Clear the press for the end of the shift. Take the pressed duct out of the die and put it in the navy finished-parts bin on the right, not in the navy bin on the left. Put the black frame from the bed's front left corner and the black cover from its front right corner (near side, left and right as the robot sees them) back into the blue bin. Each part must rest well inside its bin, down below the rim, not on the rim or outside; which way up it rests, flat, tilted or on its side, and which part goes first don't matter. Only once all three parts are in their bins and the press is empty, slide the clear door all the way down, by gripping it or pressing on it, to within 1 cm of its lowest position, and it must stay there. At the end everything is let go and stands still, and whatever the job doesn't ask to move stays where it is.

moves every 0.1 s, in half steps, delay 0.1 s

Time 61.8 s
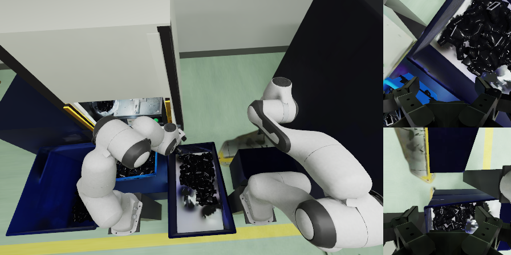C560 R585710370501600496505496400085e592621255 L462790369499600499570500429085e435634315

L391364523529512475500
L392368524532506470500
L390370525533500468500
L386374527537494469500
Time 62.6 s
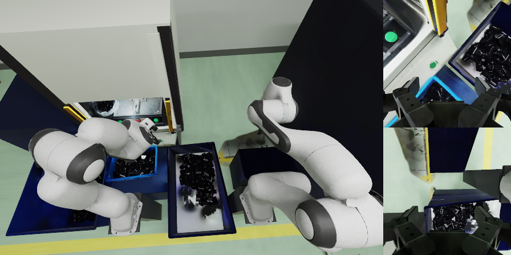C560 R585710370501600496505496400085e592621255 L429756380524592531574503433085e406616293

L396366545552482461500e449482371
L406370544552482464500
L417380541552482468500
L426392537551480470500
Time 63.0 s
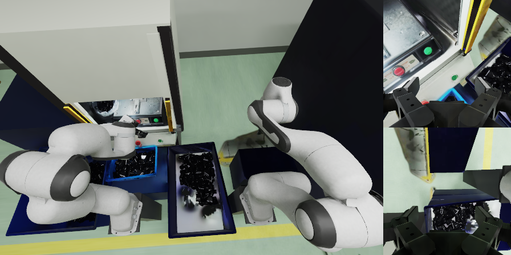C560 R585710370501600496505496400085e592621255 L412739388533577555583504444085e400613279

L430398535550480472500
L430402535550480474500
L429402537551478477500
L429402537550476479500
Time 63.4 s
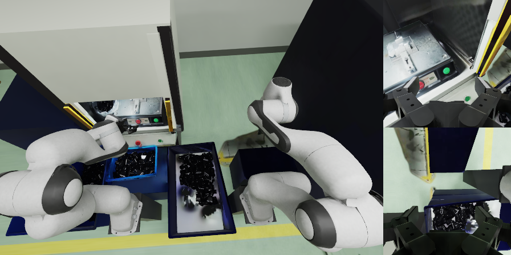C560 R585710370501600496505496400085e592621255 L401726393534558574590503456085e397614270

L429404537552474480500
L429404537551474482500
L426406537553472483500
L424408536551472484500
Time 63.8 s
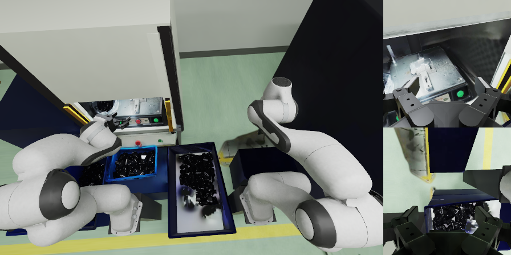C560 R585710370501600496505496400085e592621255 L390714399528537589595501469085e397614265

L423408535551470484500
L443432524538478490500
L464456513525486497500
L480474506515492502500
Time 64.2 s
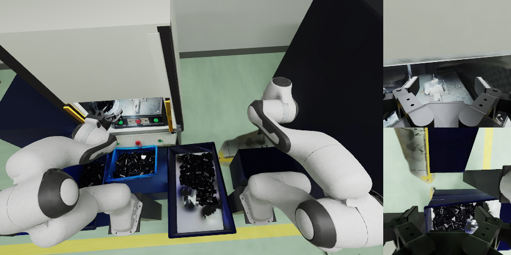C560 R585710370501600496505496400085e592621255 L382705402521520596598498480085e397614264

L488480504512494503500
L489482503511494504500
L491482504511496504500
L492486502508496502500
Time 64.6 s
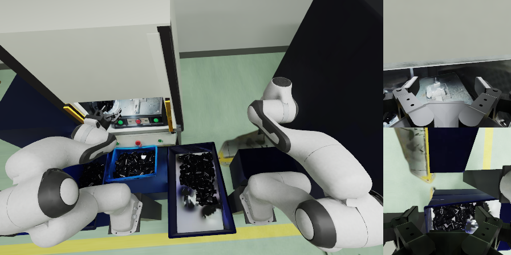C560 R585710370501600496505496400085e592621255 L381704403518516597598499481085e397614264

L495490501
L497494498
hold
hold
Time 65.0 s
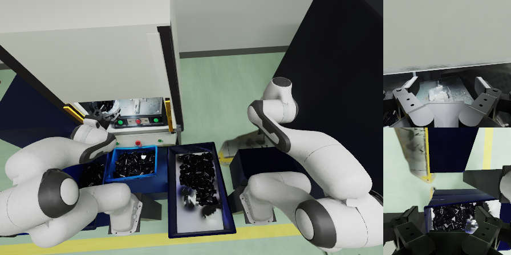C560 R585710370501600496505496400085e592621255 L380703403517514598598500483085e397614264

hold
hold
hold
hold
L500500516505496499460
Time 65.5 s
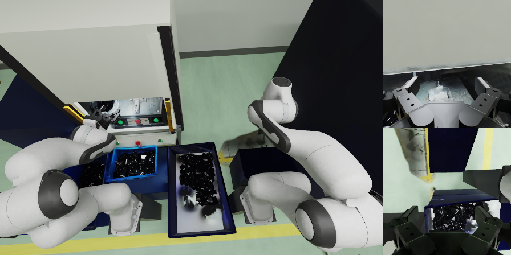C560 R585710370501600496505496400085e592621255 L380702403517514598599500483085e397614263

L500500531510492499460
L501504540509494501460
L503512549504498500460
L503514553499502502460
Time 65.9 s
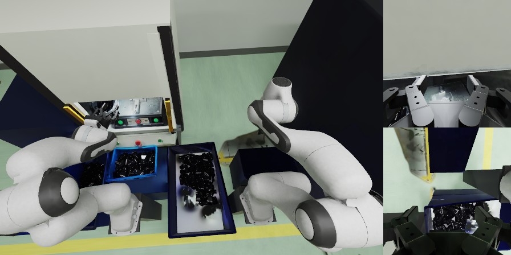C560 R585710370501600496505496400085e592621255 L380701405513508599599500487052e396614266

L501512557497502501460
L502510555497502501460
L503512549496502500468
L507512542496502500478
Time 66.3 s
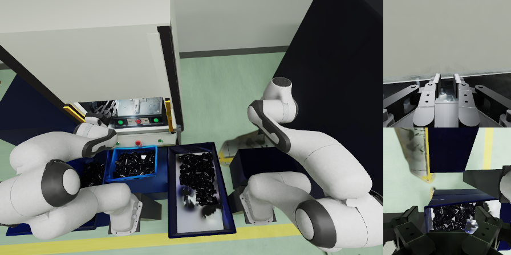C560 R585710370501600496505496400085e592621255 L379701410513507599599500487012e396614271

L510510538496502500488
L509510536
L509510536
L507510535
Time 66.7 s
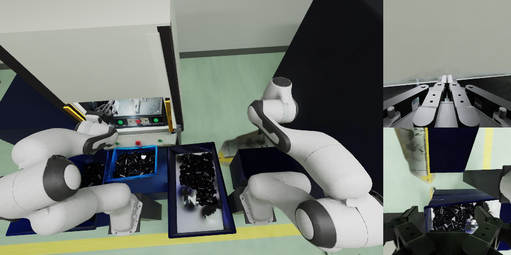C560 R585710370501600496505496400085e592621255 L378701412513507599599500487001e396613273

L507510535
L509510536
L509510536
L511520532495504501499
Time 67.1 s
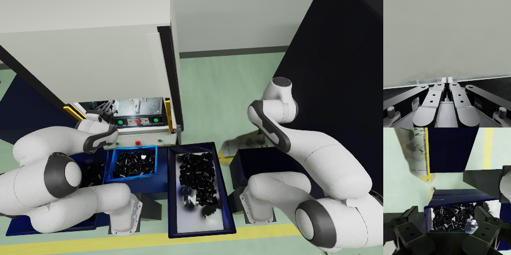C560 R585710370501600496505496400085e592621255 L378701414513508599599500487001e395613275

L510530530492504502499
L510550534487504502499
L508570537482504503499
L509600540475506503499
L508622545467506504499
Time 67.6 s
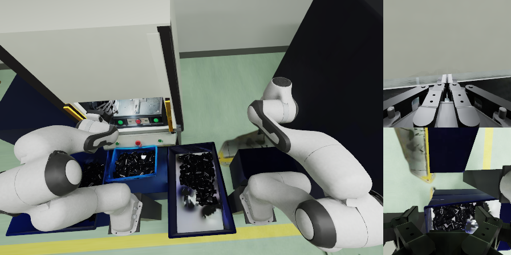C560 R585710370501600496505496400085e592621255 L378705414513510599599500487001e395613278

L508606545472506504499
L508610545469508505499
L508612545468510506499
L508610545468510506499
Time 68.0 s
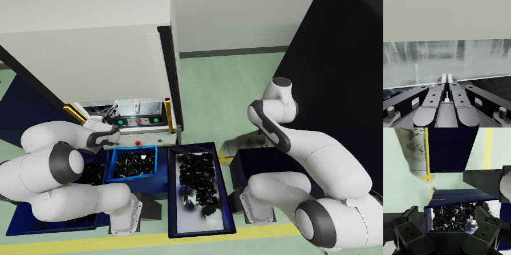C560 R585710370501600496505496400085e592621255 L378716414513519597599499487001e394614285

L508616545468508506499
L508622545466508505499
L508624545466510505499
L507628546466510505499
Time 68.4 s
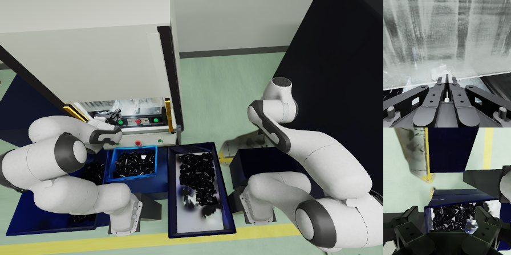C560 R585710370501600496505496400085e592621255 L378729414514531594599500485001e393615293

L507630546466510505499
L507626546466508505499
L507626546466508505499
L507626546466508505499
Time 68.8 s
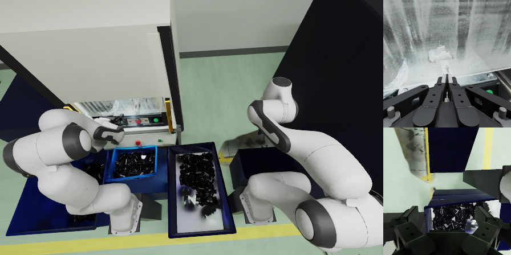C560 R585710370501600496505496400085e592621255 L378746413515546588598501483001e392619306

L507622546469508505499
L507624546469508505499
L507626546470508503499
L507624546470506503499
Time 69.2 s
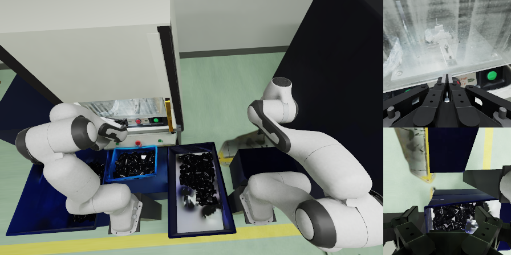C560 R585710370501600496505496400085e592621255 L378760413516558580598501480001e391624316

L507624546470506503499
L507626546470506503499
L507618546472506504499
L507614546472506504499
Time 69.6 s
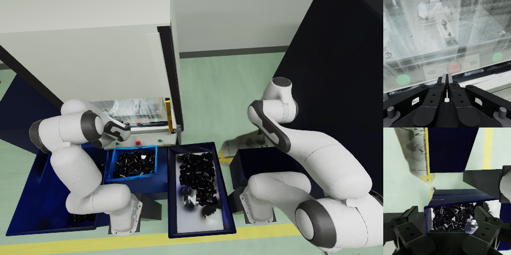C560 R585710370501600496505496400085e592621255 L378775413516568572598501478001e391631327

L507612546475504503499
L507592546480504502499
L507576546485502502499
L509552536490502501499
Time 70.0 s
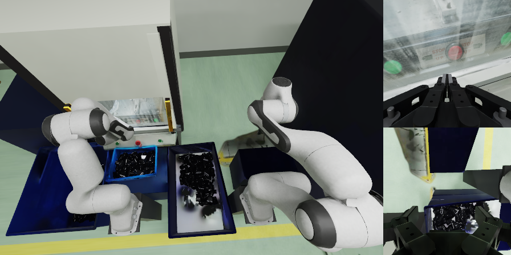C560 R585710370501600496505496400085e592621255 L378787413515575564597501476001e391638334

L510534527496502500499
L511516509
L512506496
L511506493
